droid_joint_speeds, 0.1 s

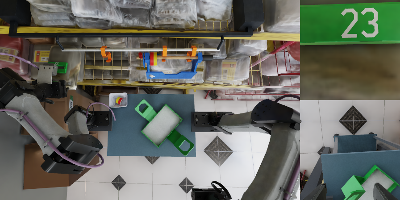R joints 150 85 88 -80 0 -29, -252 -166 235, -19 11 -98, 2 99 11, 43. L joints 50 49 44 -70 18 49, 140 396 147, 39 -1 -92, -2 -100 0, 61. Camera 0 -4 775, 13 2 -99, 1 -100 -2

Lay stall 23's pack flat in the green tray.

[0.00, 0.00, 0.00, 0.00, 0.00, 0.00, 0.51, -0.46, -0.17, -0.14, -0.22, 0.05, 0.46, 0.78]
